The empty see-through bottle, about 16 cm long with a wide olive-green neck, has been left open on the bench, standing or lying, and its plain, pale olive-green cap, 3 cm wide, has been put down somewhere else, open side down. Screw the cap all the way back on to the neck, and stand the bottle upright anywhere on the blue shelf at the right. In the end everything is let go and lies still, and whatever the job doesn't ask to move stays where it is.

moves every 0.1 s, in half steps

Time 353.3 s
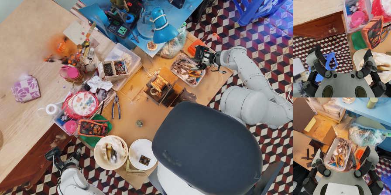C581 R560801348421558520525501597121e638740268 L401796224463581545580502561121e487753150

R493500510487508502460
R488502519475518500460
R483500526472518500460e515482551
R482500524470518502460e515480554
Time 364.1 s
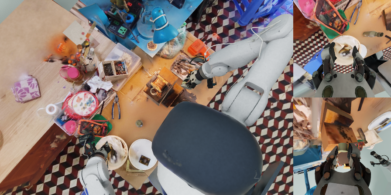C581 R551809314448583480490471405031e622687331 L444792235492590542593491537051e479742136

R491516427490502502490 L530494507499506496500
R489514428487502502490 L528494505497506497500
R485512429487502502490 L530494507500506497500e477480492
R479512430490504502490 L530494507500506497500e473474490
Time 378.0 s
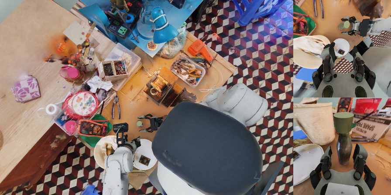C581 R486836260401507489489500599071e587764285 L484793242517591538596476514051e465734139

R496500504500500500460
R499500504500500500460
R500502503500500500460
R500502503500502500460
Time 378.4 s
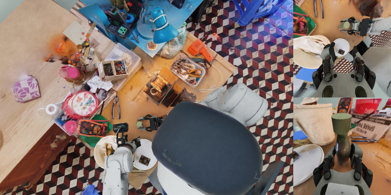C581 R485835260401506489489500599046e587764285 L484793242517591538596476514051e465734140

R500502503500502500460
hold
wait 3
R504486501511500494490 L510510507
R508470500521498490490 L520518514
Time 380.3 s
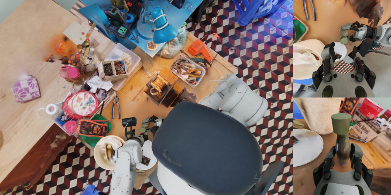C581 R494831258404528492483468593046e600758298 L493802249517591537596476514051e467741148

R507496498 L506504503e492498511
R501496499 Le490494504
hold
Re507500496
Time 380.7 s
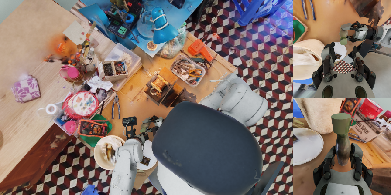C581 R494830258404529492482466593046e600758299 L494802249517592536596476514051e466741149

Re507500496
hold
hold
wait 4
L503516506
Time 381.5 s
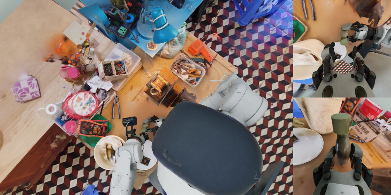C581 R494830258404528492483466592046e601758298 L494803249517592536596476515051e467741149

L506532511
L509538511
L509532508
L507526507
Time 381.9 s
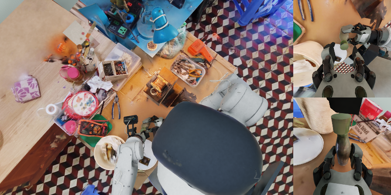C581 R494830258404528492482466592046e601758298 L495809252517592536596476515051e468743151

L506516503
L506512503
L504514504
L504514504
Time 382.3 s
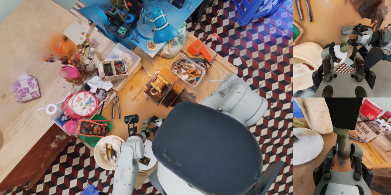C581 R494830258404528492482466592046e601758298 L495812252517592536596476515051e469744152

L504512504
L504512504
L504512504
L504512501
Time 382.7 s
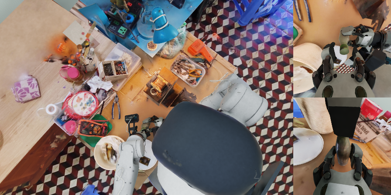C581 R494830258404528492482466592046e601758298 L496814253517592536596476515051e469745153

L503506500500502500460
L503504500500502500460
L500502500500500500463
L500502500500500500470
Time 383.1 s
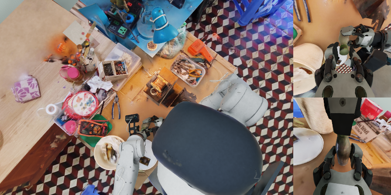C581 R494830258404529492482466592046e601758298 L496814253517592536596476514031e469745154

L500500500500500500470
L500500500500500500470
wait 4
L500502500506528511490
L501502501510556521490
L500504500512564525490
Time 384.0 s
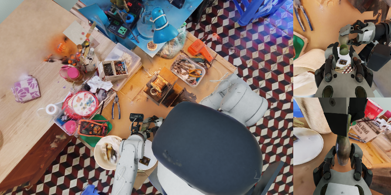C581 R494830258405529493483466593046e601758298 L496814253518591536598486487031e466743155

L499504501512564525490
L500504500512562525490
L497504500512562525490
R500496497 L499502499512562525490
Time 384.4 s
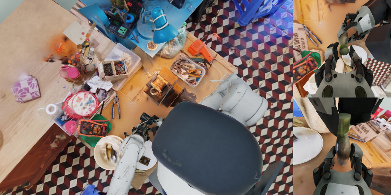C581 R494831258405529493483466593046e601758298 L496815253518591536582507443031e461740157

R500496497 L497504500512562525490e485488510
R499496496 L499508501512564525490e486490511
R499498496 L497510503512562525490
R498496493 L500500500500500500490
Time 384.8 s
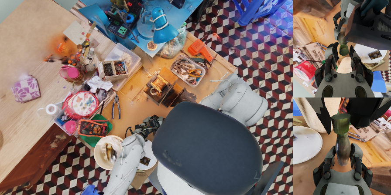C581 R494831259405529493483466592046e601758299 L497816253519591536552522418032e458737160

R497494492 L500500500500500500490
R498494493 L500502500503516506490
R498496493 L500502500501508504490
R498496493
